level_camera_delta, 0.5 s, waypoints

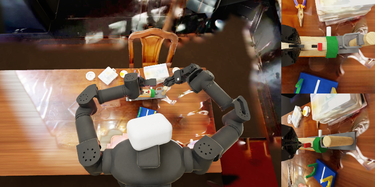R 163 1108 458, -63 78 -6, 9 0 -100, 0. L 4 1195 437, 18 98 8, 2 8 -100, 7. Camera 1325, 0 94 33, 100 0 0

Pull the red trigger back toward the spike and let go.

R500500500500500500500 L496499507500493499493
